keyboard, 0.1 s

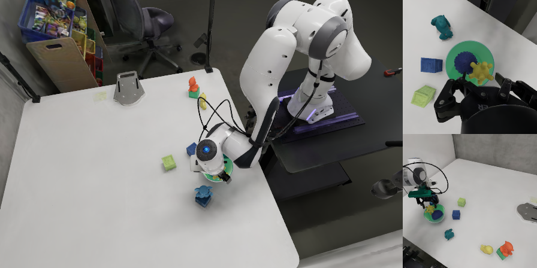R 80 941 393, 18 97 18, 70 0 -71, 85. Camera 1040, 0 84 54, 100 0 0

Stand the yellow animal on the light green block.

> a2 r13 s2
